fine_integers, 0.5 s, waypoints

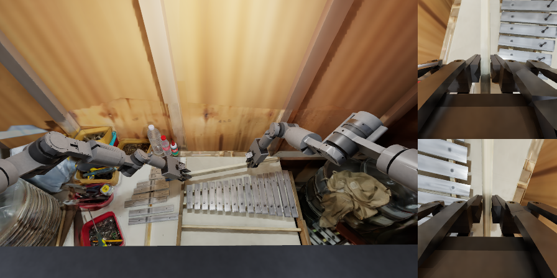R 650 -226 129, 10 12 -99, 97 19 12, 14. L 586 108 127, 19 -45 -87, -97 -19 -12, 15. Base. Camera 107 1 1095, 59 0 -80, 0 -100 0
64997,-22618,12921,19837,24198,2453,1443,58554,10765,12706,21634,-18411,6665,1453,0,0,0

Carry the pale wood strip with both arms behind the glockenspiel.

70384,-28679,11954,20062,23503,2960,0,65311,4879,11780,21291,-19051,7091,0,1,-1,-22
